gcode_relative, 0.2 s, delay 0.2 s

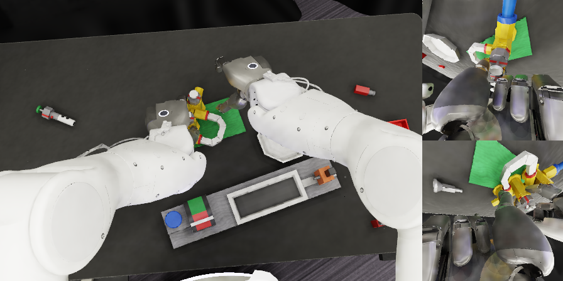R 582 -57 79, 7 27 -96, -99 12 -4, 80, tips -59 -52 202, -58 -145 199, -28 -76 99, -8 -78 92, 10 -84 81. L 515 33 71, 10 -16 -98, 91 42 2, 30, tips -44 81 199, -43 121 200, -19 77 101, 2 79 94, 19 86 84. Camera 241 7 956, 25 -2 -97, -10 -100 0

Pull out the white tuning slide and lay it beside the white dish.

T1 G91 G1 X-31.7 Y2.6 Z2.3 A1.8 B0.6 C-4.5 S82.2
T2 G91 G1 X0.0 Y0.0 Z0.0 A0.0 B0.0 C0.0 S0.0
